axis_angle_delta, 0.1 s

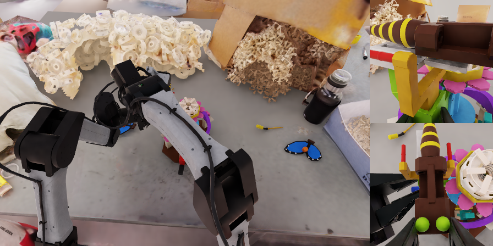R 399 34 228, 62 -6 -78, -8 -100 1, 30. L 460 46 154, 36 -93 0, -93 -36 0, 23. Camera -48 -95 761, 60 7 -80, 12 -99 0

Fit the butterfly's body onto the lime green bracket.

right position: 0.3 0.2 0.8; rotation: 0.55 -0.84 -0.04 1.7; gripper: 1.9
left gripper: 2.0
